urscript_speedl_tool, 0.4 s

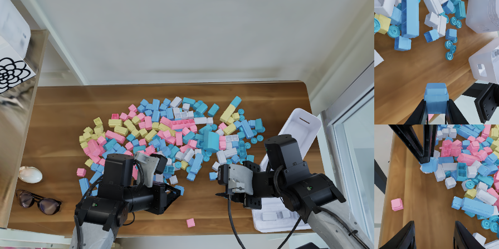R 76 707 144, -78 62 8, 5 -6 100, 35. L -43 744 139, 69 68 24, 72 -63 -28, 18. Camera 865, -1 92 40, 100 1 0

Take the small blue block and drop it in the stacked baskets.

speedl(in_tool([0.002, 0.000, 0.024, -0.01, 0.03, 0.01]), a=5) # right
rq_move(165) # right
speedl(in_tool([0.002, 0.034, 0.025, -0.12, 0.09, -0.25]), a=5) # left
rq_move(243) # left
